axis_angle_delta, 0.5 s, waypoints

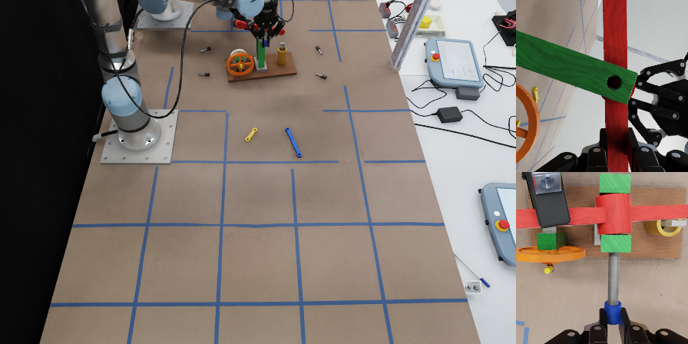R 462 -100 200, 0 -4 -100, 99 16 -1, 15. L 397 -11 212, 33 -94 -5, 34 7 94, 20. Camera 426 -1138 1018, 0 51 -86, 100 -1 0

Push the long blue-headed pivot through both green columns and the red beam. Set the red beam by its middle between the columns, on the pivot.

right position: -0.3 -0.1 0.0; rotation: 0.88 0.11 0.47 0.1; gripper: 0.0
left position: 0.0 -0.1 0.0; rotation: -0.07 0.00 -1.00 1.6; gripper: 0.0
